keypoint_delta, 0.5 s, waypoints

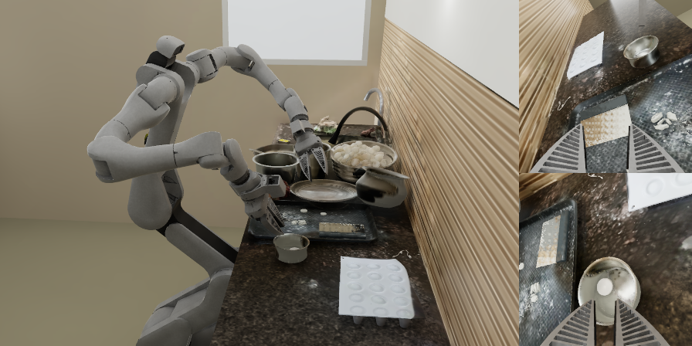R 60 705 1449, 46 81 36, -12 45 -88, 23. L 208 659 1793, 20 54 -82, -86 50 12, 52. Base. Camera 816, 0 34 94, 100 0 0

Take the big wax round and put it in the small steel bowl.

done
